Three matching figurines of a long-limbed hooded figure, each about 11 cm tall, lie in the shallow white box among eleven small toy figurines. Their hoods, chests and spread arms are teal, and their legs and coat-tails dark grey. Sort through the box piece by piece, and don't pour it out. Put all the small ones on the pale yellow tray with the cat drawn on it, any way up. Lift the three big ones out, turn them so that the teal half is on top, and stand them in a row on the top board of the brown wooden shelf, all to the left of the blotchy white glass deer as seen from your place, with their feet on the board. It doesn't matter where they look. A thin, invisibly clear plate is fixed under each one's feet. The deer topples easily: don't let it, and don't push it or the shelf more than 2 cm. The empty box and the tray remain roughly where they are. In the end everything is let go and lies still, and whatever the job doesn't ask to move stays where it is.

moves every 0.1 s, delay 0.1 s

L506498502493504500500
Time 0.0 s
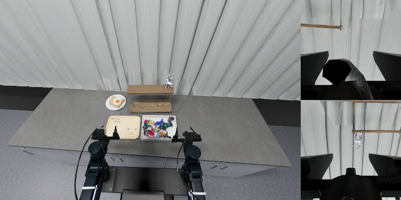C550 R553679340498507600400500498084 L433681342504512599400506503084

L512495504486507501500
L517493506482510501500
L518496508481510501500
L518499509481510501493
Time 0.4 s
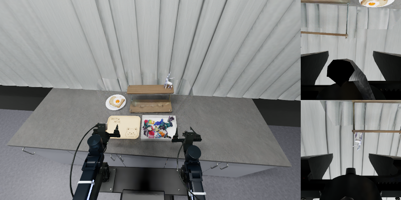C550 R553679340498507600400500498084 L438679345513533593401508511084

L518500510481510501493
L518501512481510500493
L519502513481511500500
L519504514481511500495
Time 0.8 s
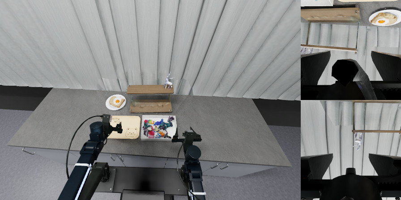C550 R553679340498507600400500498084 L444679350524555580403512520076

L520506514481511499500
L520509514481510499494
L521511515481510499495
L521513515481510499493
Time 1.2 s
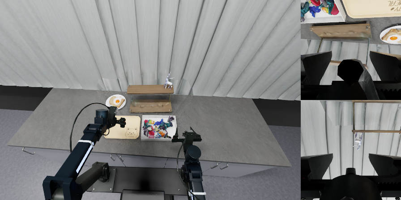C550 R553679340498507600400500498084 L451682357533573560406520528069

L522515515481510498495
L522518514480510498493
L523521514480510498495
L523525512480509497493
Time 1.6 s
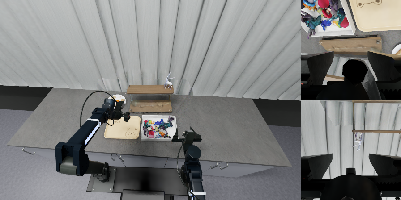C550 R553679340498507600400500498084 L459688365541584536410530533061

L523527510479509497495
L522529508479508497492
L522531506480508497494
L515522502486505498500
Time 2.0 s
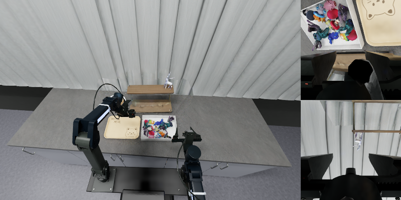C550 R553679340498507600400500498084 L467699370546588510415541532052

L515522500487505498493
L517527502484506497494
L515526499485505497500
L513526494485504498493
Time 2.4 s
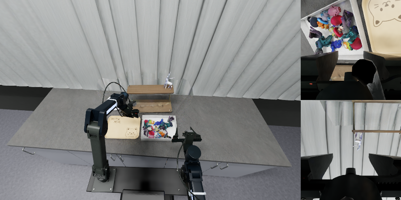C550 R553679340498507600400500498084 L472709372548587492417548529047

L514523496487504498493
L514525496487504497500
L510519494489503498500
L508515494491502498495
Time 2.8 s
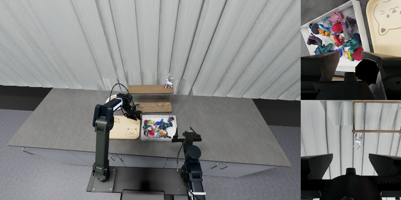C550 R553679340498507600400500498084 L477716372549585480419553525041

L507514494492502498495
L506513494492502498500
L505511494493502499500
L505510494494502499500
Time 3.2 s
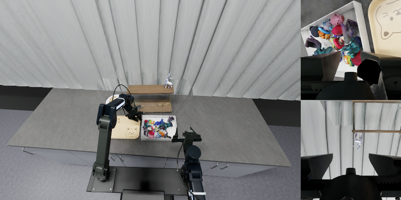C550 R553679340498507600400500498084 L479720372550583474420555523037

L505510494494501499500
L504510494494501499500
L504509494494501499500
L503507495495501499500
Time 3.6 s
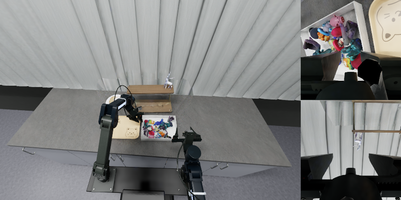C550 R553679340498507600400500498084 L480723371550582470420556522037

L502505495496501499500
L501503495497501499500
L501503495497501499500
L501503495497500499500
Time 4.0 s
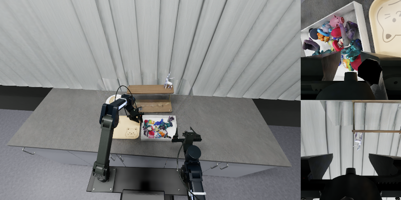C550 R553679340498507600400500498084 L480723371550581469421557522037

L501503495497500499500
L501502496
L501502497
L500501498
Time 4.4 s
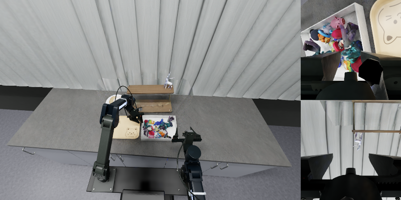C550 R553679340498507600400500498084 L480724370550580468421558521037

hold
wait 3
L510508497
L520515494501500499500
L522520493
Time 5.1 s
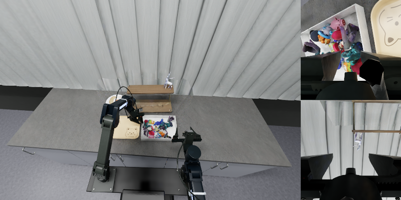C550 R553679340498507600400500498084 L483727368550580467421558521037

L518520495
L511515498
L507511500
L504505501501499500463
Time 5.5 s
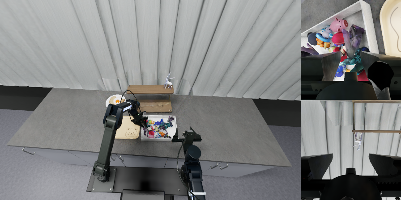C550 R553679340498507600400500498084 L488733366551580467422559521037

L502502501500499500463
L501501501500499500477
L500500502500500500487
L500500502500500500487
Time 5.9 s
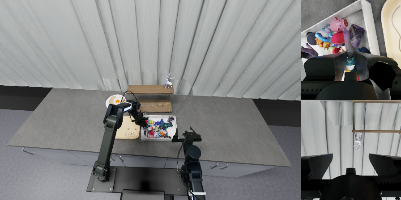C550 R553679340498507600400500498084 L489733366551580467422559521013

L500501501501500500487
L500488501
L500476501
L502470504505501499488
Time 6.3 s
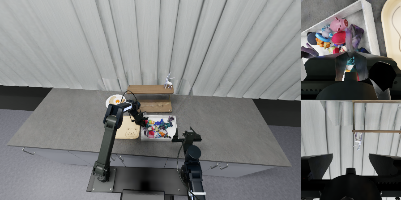C550 R553679340498507600400500498084 L489731366551580467422559521012

L503471509510502498489
L504480513516503497489
L505487516520505496490
L506489520522505496490
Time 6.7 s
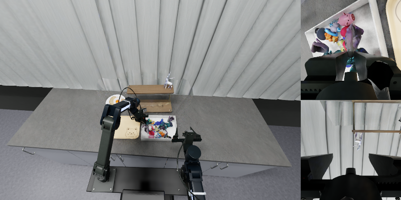C550 R553679340498507600400500498084 L490723369553582478425557533011

L507487521523505496490
L507485521524505496490
L507484521524505495490
L506482522525505495490
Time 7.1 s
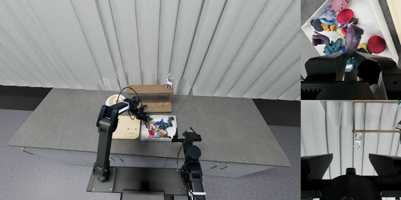C550 R553679340498507600400500498084 L492719375556583497430549551011

L506479522525504496490
L507476523525504496490
L507475523525504496490
L506474523526503496490
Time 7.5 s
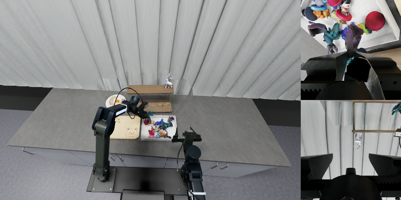C550 R553679340498507600400500498084 L494713381560578517435536567011

L506472523526503496490
L506468523526503496490
L505466523526502496490
L504464522526502496490
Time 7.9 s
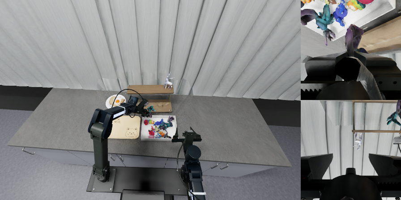C550 R553679340498507600400500498084 L495705388564568536439517577011

L504463522526501496490
L503473516518501498490
L502483510510500499490
L501490505505500499490
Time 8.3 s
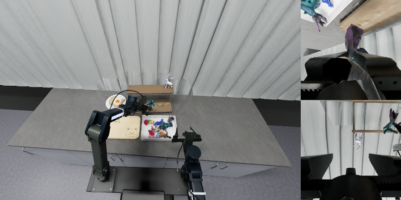C550 R553679340498507600400500498084 L496698392566559547440503580011

L501491505504499499490
L501491505504499499490
L500491505504499499490
L500493503
